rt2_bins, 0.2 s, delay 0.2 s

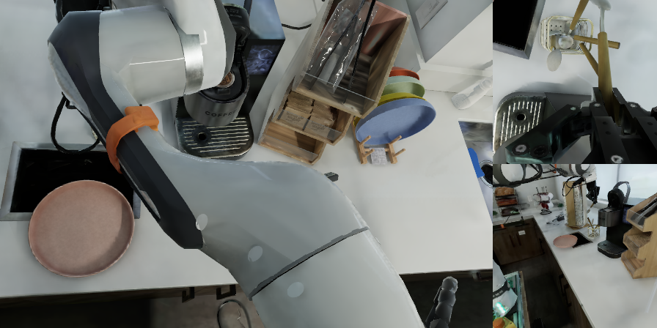R 729 229 321, 32 14 -94, 90 27 35, 14. Camera 300 201 864, 36 -27 -89, -10 -96 25

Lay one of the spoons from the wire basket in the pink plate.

0 85 133 102 163 146 95 254
